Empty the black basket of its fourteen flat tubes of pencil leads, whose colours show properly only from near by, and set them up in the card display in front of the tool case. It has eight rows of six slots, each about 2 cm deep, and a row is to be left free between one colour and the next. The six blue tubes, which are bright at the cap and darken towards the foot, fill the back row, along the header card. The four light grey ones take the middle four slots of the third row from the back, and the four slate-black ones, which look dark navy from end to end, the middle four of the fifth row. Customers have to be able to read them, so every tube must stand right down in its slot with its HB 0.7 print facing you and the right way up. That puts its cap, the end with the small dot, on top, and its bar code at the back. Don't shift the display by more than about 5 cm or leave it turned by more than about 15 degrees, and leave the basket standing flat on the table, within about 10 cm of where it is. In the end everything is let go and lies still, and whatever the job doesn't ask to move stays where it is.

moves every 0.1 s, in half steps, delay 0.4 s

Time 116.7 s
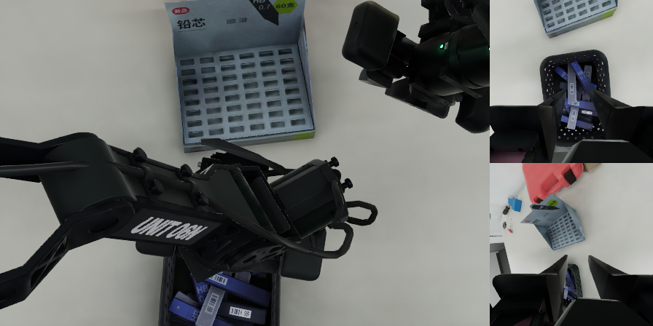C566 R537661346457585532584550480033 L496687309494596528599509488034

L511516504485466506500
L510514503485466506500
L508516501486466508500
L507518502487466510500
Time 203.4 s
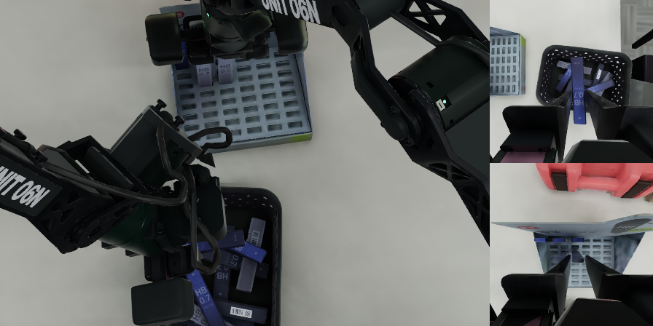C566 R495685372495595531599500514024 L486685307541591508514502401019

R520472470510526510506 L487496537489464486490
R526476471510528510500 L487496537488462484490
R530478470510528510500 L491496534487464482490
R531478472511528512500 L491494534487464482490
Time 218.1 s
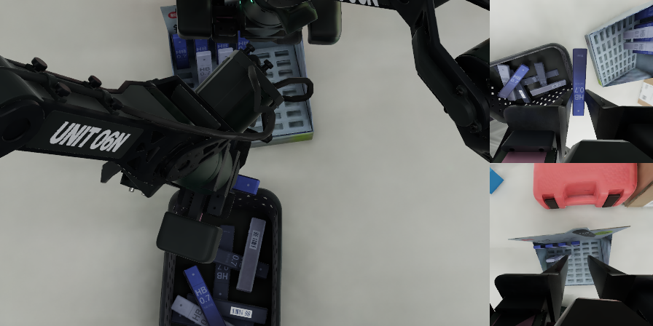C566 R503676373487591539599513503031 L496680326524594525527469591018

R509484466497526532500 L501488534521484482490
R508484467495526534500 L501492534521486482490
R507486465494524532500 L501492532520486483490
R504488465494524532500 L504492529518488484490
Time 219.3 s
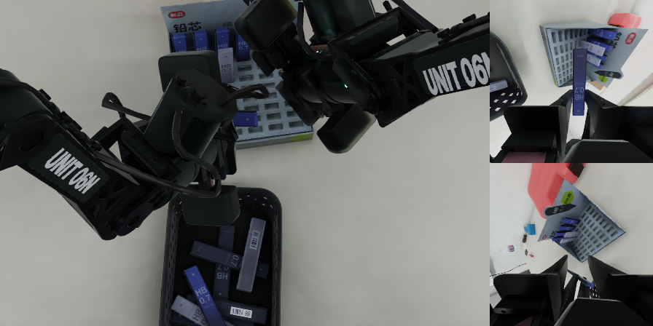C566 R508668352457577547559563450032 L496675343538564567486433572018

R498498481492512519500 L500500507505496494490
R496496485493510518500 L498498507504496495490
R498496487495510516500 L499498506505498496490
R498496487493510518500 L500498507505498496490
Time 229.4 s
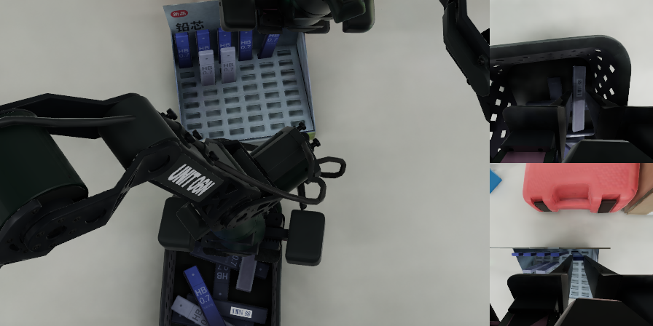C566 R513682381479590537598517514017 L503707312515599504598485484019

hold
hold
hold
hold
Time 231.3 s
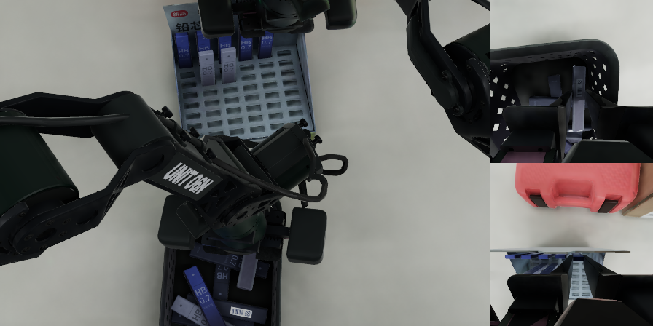C566 R509684381494593537599501514017 L503703312516599504598485484019

R499502498500500500514 L494462509498514494490
R501500502500500500507 L489466516494524489490
R500500500500500500505 L484472515495532486490
L486478511495530486490
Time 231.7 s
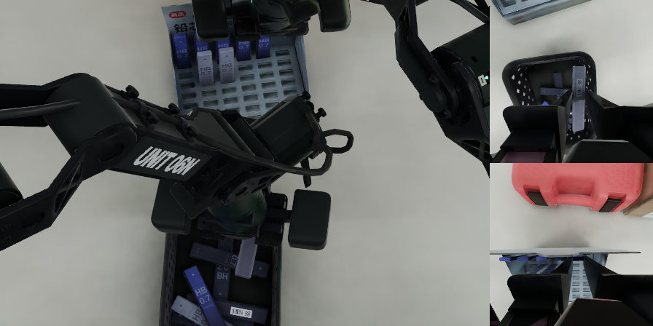C566 R508685382494593537599501513017 L503692312515599504598485483019

R500490500 L484486505495532486490
R500482497 L484486505496532485490
R501464484501496502500 L482488506498532484490
R503454473501494504500 L484490505497530482490
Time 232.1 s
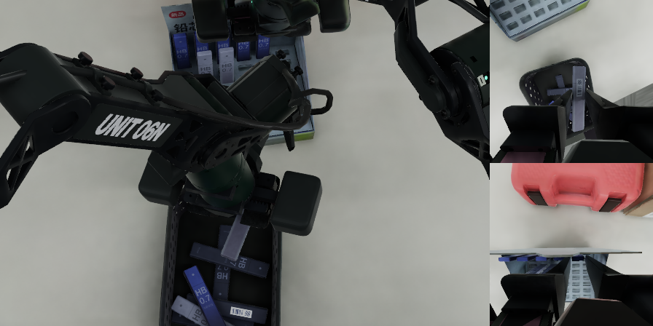C566 R508686382495593537599501513024 L501684315523597497592478468019

R507452465501480512509 L485490506497532482490
R508456464502470516509 L485490506498532481490
R512466466504464519506 L486488508500532480490
R512468469505464521500 L487490510500530480490
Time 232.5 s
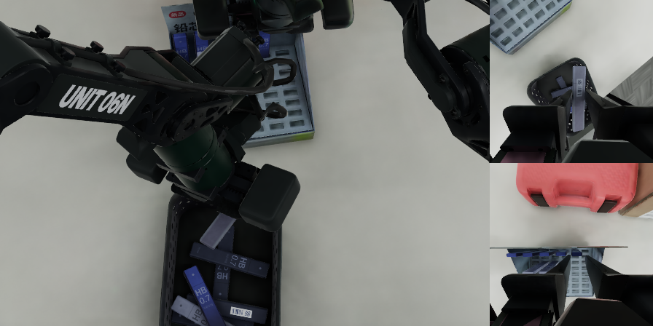C566 R509681380494593537599501514024 L498681316532594489580467451019

R513472470507466520500 L491490512500530480490
R511472472510466520500 L492490513502530479490
R510478470510466520500 L495488516503530478490
R508478467510466520500 L493488518503528478490
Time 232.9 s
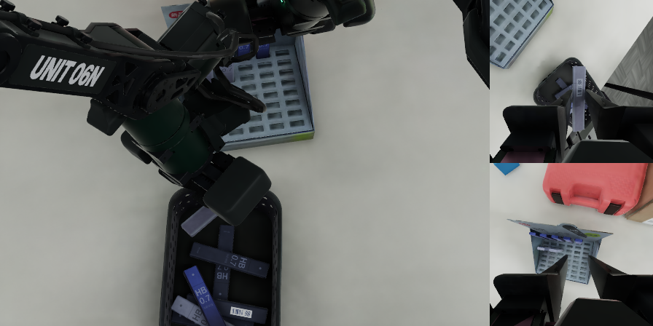C566 R510673373476590535594512533032 L495679318541589480563457435019

R505478464510466520500 L497488520503528478490
R503480460513468520500 L498490521503528478490
R498484457514468522500 L501490524504526475490
R495486454514470522500 L502488526505526474490
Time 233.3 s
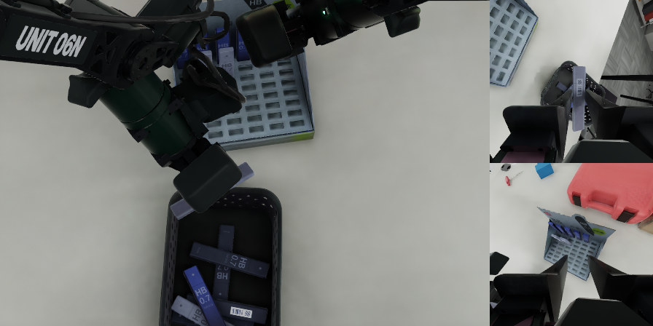C566 R513668367455583532581522554032 L493676321549583472542450424018

R493486453515472521500 L505488526505524474490
R493488453515474521500 L505488526505524476490
R491492454514476519500 L506488525507522475490
R489492458514478519500 L505490526507520475490
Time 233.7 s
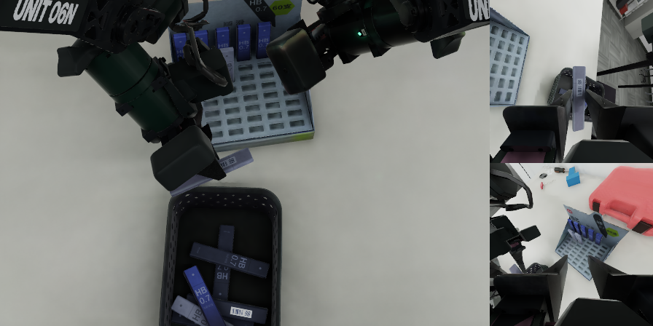C566 R513664359437573527563528572032 L493674326557574464518447417018

R490494463515480516500 L505490524507520475490
R491494464515482516500 L504494522506518478490
R493494478508488511500 L504496512502510486490
R494496482507490510500 L503496510503510488490
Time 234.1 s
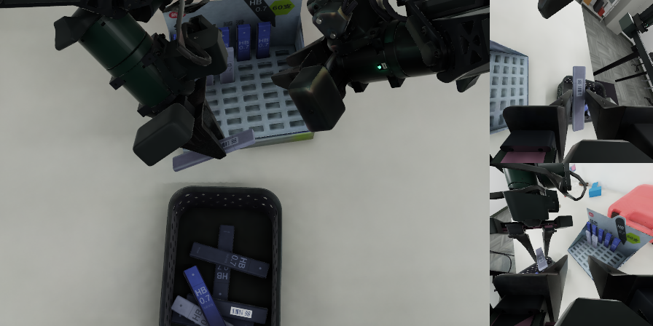C566 R511662351424562522548529583032 L494672330562567458498448414018

R494496482510490510500 L504498512504510485490
R496498481509490508500 L503496510505510486490
R496496485507492510500 L500496507503508490490
R498496487507492510500 L500496507503508490490
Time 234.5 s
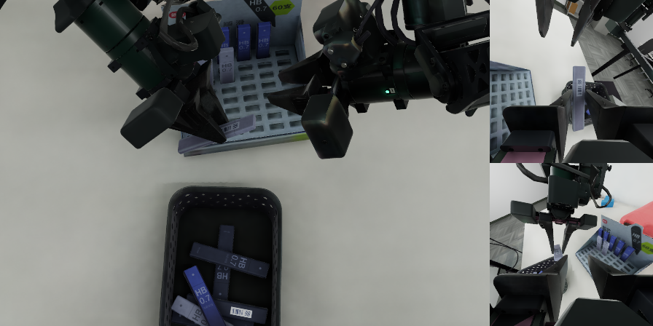C566 R509661345416551518534525591032 L494671334566559454481453414018

R498496487507492510500 L500496507503508488490
R498498491505494506500 L501498504501504492490
R500498493504496502500 L501500504502504493490
R499498488501498502500 L501500504501504494490
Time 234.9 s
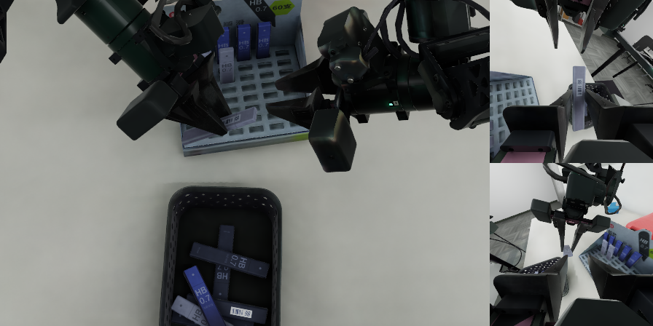C566 R508660341411544515527522594032 L495670337568554451471458414018

R500496487 L499498506501504494490
R500498493 L498498504
hold
hold
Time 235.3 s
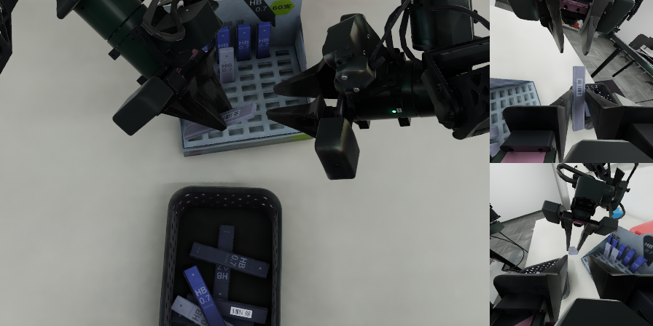C566 R508660339409540513523520595032 L495670338570551449466461414018

hold
hold
hold
hold
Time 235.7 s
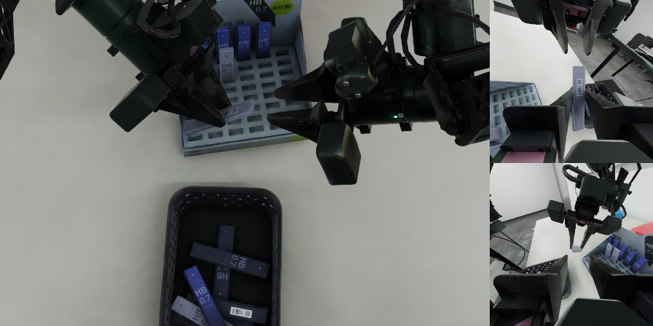C566 R508659338409540513522520595032 L495669339570550449464463415018

R490504503502498503500
R477510502505496504500
R472512503
R474514505
R478512504
R482508503
R491504502501500502467
R496504501501500502467
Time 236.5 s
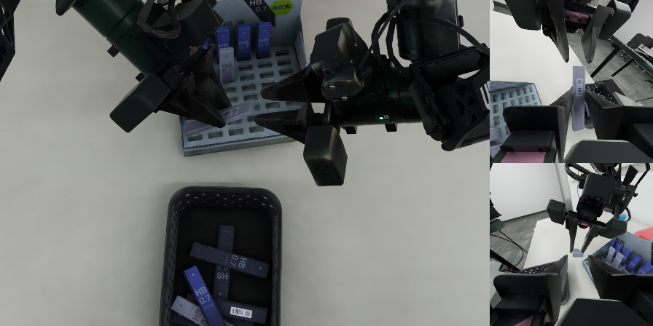C566 R504661339408538512520517596032 L495669339570550449464463415018

R500504500500500500480 L500500500500500500514
R500500500500500500483 L500500500500500500512
R500500500500500500483 L500498500499500498511
R499502498500500500483 L498498501
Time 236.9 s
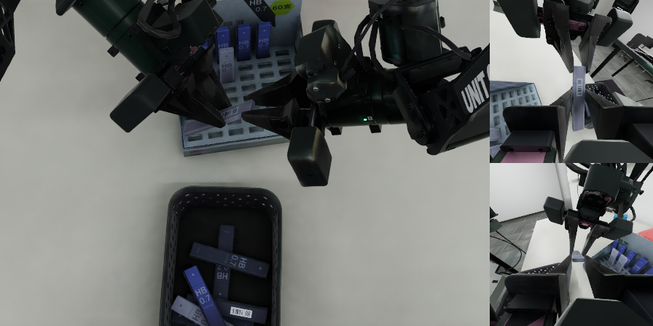C566 R501662339408537513520517596019 L495669339570550449464463415018

L489492508
L481486514
R505502516488508491490 L476488508505500504500
R509502533480518483490 L476496498509500508500
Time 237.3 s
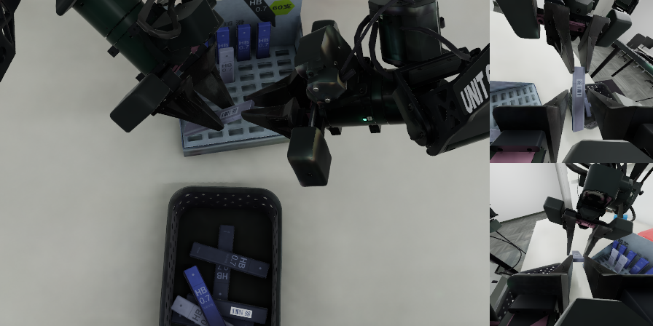C566 R501663339408537513520517596017 L495669338570549448464462415029

R512498546476522481490 L483510480514500512500
R513500548476524481490 L489518468516500515500
R511498549476526481490 L494524462518500517500
R512500546476528481490 L496526461519500518500
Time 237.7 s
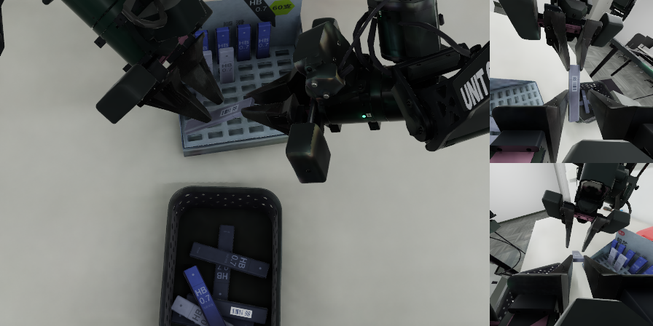C566 R501663341410541514524521595017 L491667340570551449464464414030

R512500546478528481490 L497526460520500520500
R512500543477528482490 L499526461520500520500
R511500542480530483490 L498524464520500520500
R511500542480532483490 L500524463521502522500
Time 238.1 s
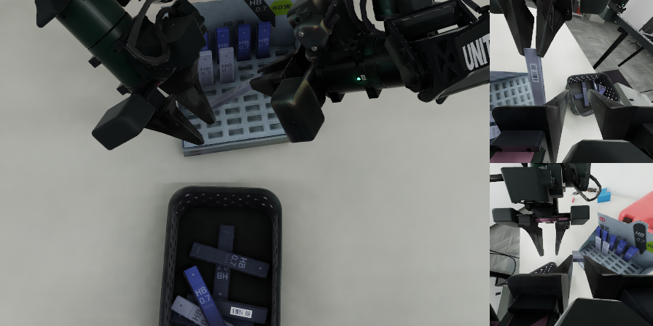C566 R504664350420557520543532584017 L489671334563563456468470410030

R509502538481532482490 L498524464522502523500
R510500537482532483490 L499522466522500523500
R510500537484534485490 L498522467519500523500
R511502534482534483490 L499520471522500523500
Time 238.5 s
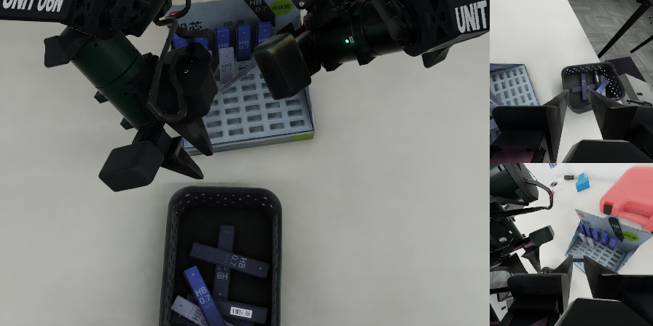C566 R507664358431568524561537570017 L489675327554576464471477407030

R509502533485534484490 L497520472522502523500
R508504531486536485490 L498520474521502525500
R505514526489536486490 L499516478519502523500
R502520523489536486490 L498516481519500523500
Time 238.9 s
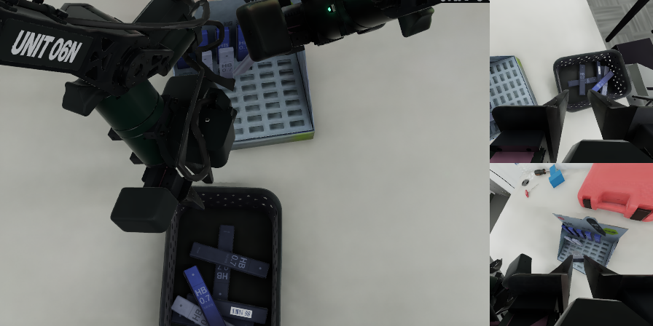C566 R509665366448580529581535547017 L488680319539589477473487405030

R496528518493522490490 L498516484522500523500
R494532512498510497490 L496516485519500523500
R495518506 L497508490511502514500
R494516502 L498506494510502513500
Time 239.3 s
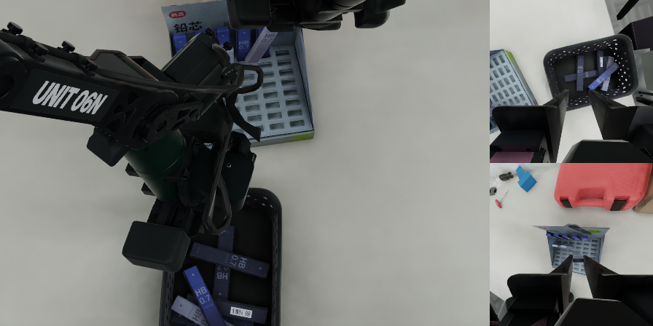C566 R511667371465588532593529523017 L488684314523597490473497404030

R494518502 L498510494511500514500
R494516502 L497510492511502514500
R496514501 L498506497510500513500
R496512501 L499506498508500511500
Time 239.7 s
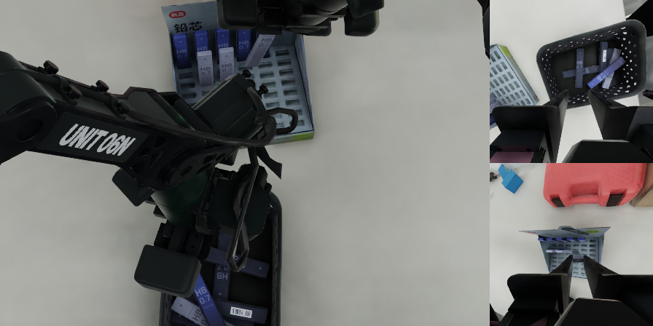C566 R510672373470590532595526516017 L488686312511599501472504404030

R494512502 L500506497508502511500
R498510501 L502504499506502508500
R498508501 L500504500504502505500
R497510502 L500504500502500503500
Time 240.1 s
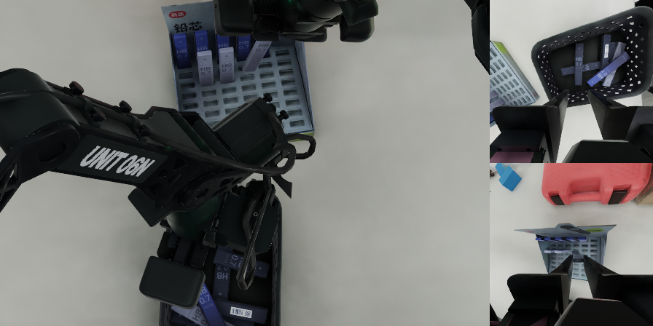C566 R509675373470590532595526516017 L488687310502600508471508405030

R496512501 L497506500504500505500
R497504502 L499506498
hold
hold
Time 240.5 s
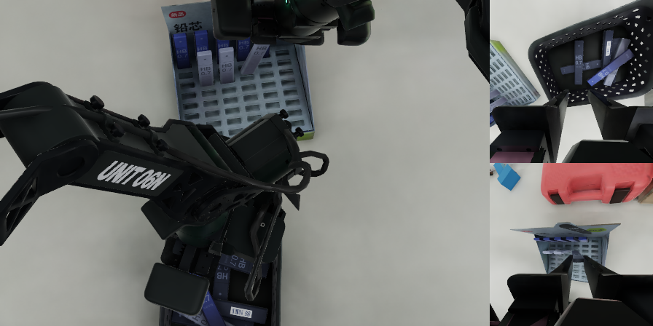C566 R508677373470590532595526516017 L488688310497599512469510405030

hold
hold
hold
hold
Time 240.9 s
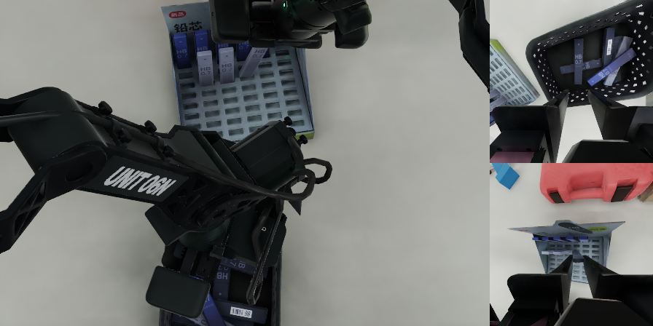C566 R508678373470590532595526516017 L488689310495599513469511406030

R499502498 L506502501497500500500
R501506494502498499490 L513508498493500498500
R502508496 L520514497489498498500
R502508499 L524520495486498498500
R500506500 L522522496486498498500
R500508500 L514526495484498499500
R499508498 L512528499486498498500
R500506500 L506530498486498498500
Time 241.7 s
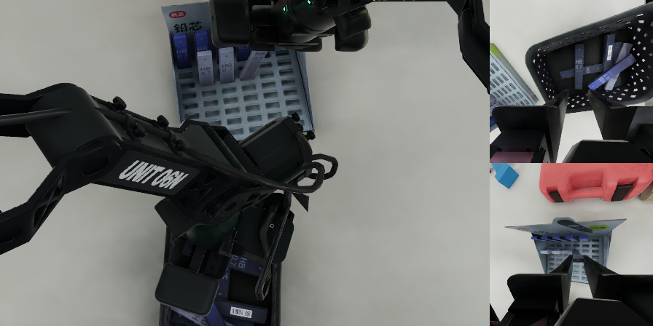C566 R508679373470589533595526516017 L490691310496600508470507405030

R502506499 L502528499492500499500
R501504502 L500526500
R504504502 L502524499
R505502504 L500524500
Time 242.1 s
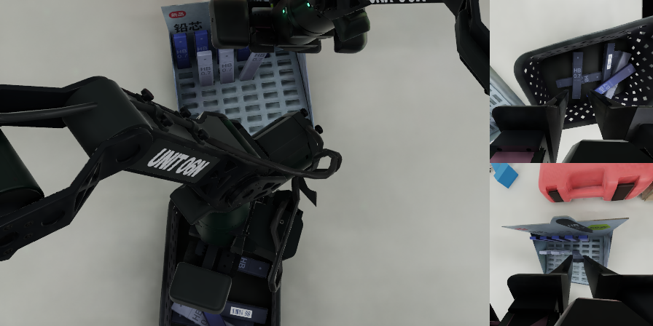C566 R508680373470589533595526516017 L493697309497600498472497404030

R504502502 L500522500
R506502501 L502518499
R507502500 L503514500
R507504500 L502514499
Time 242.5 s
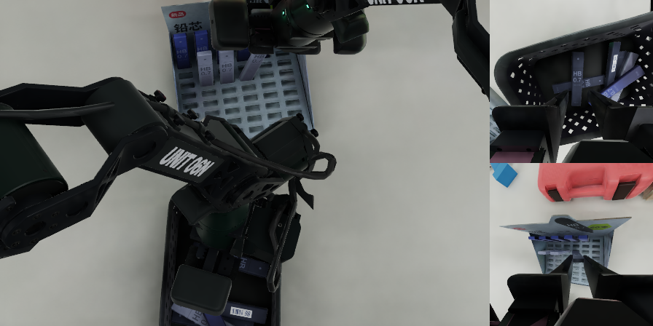C566 R508681373470589533595526516017 L493702309497600495472494404030

R501504502501500494490 L501510502
R494504499499502488490 L500510500
R492504499499502486490 L500506500500500500470
R491504502499502486490 L500502500502500499470
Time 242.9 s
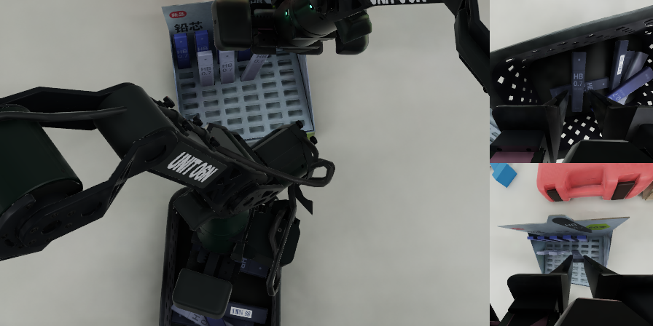C566 R509681373470589533595526517017 L493705309497600495472494404030

R490506500499500488490 L500500500500500500482
R491504502499500488490 L499500498500500500483
R492504499499502488490 L503500500500500500483
R494502499500502493490 L499500498500500500483
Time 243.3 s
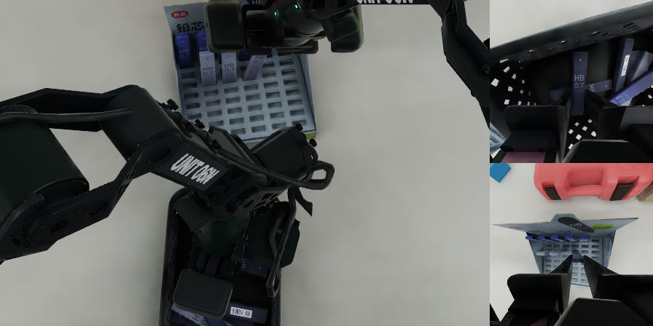C566 R508682373476591533597519517017 L493707309497600495472495404018

hold
hold
hold
hold
